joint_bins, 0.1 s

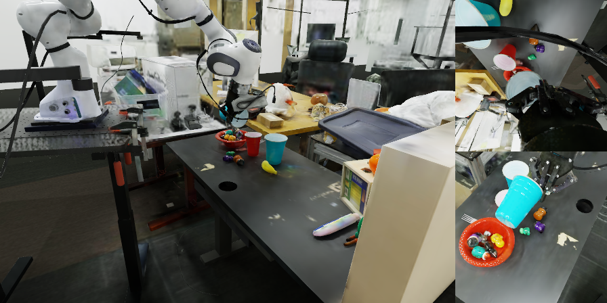R joints -51 52 41 -108 -9 135 -118, 569 -19 193, -12 49 -86, -96 -27 -2, 7. Camera 351 -1141 548, 17 90 -40, 98 -18 1

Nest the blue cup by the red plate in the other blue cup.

138 121 121 127 120 132 139 1
